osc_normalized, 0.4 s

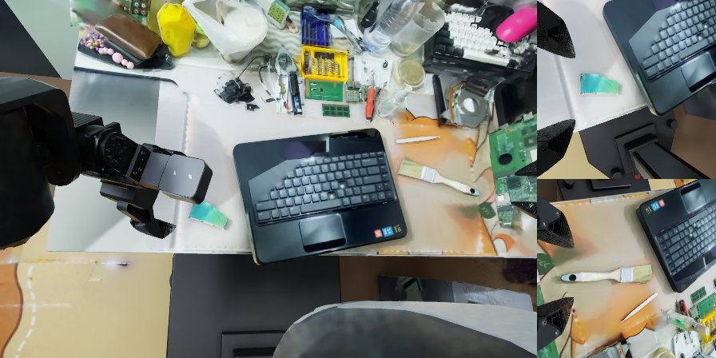R 292 -428 117, 16 49 -86, 95 -32 0, 62. L 236 241 93, -11 -42 -90, -96 27 0, 77. Camera 141 212 707, 23 -19 -95, 1 -98 20

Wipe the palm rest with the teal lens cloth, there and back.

[0.000, 0.000, 0.000, 0.000, 0.000, 0.000, -0.34, -0.006, 0.049, 0.081, -0.001, 0.006, 0.004, -0.69]
